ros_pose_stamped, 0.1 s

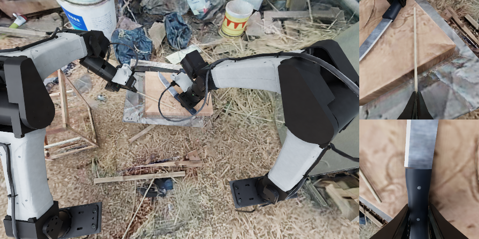R 359 -107 224, 19 25 -95, 62 -78 -9, 24. L 421 90 258, -20 -62 -76, -85 50 -19, 2. Camera 43 -10 797, 39 -10 -92, -14 -99 5
right_pose: {position: {x: 0.3587, y: -0.1072, z: 0.2236}, orientation: {x: -0.934, y: -0.321, z: -0.131, w: 0.091}}
right_gripper: {position: 0.0244}
left_pose: {position: {x: 0.4212, y: 0.0899, z: 0.2576}, orientation: {x: 0.438, y: -0.830, z: 0.242, w: 0.246}}
left_gripper: {position: 0.0019}

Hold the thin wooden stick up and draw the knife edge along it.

right_pose: {position: {x: 0.3614, y: -0.1061, z: 0.2246}, orientation: {x: -0.934, y: -0.320, z: -0.135, w: 0.087}}
right_gripper: {position: 0.0000}
left_pose: {position: {x: 0.4203, y: 0.0897, z: 0.2545}, orientation: {x: 0.439, y: -0.829, z: 0.241, w: 0.250}}
left_gripper: {position: 0.0000}
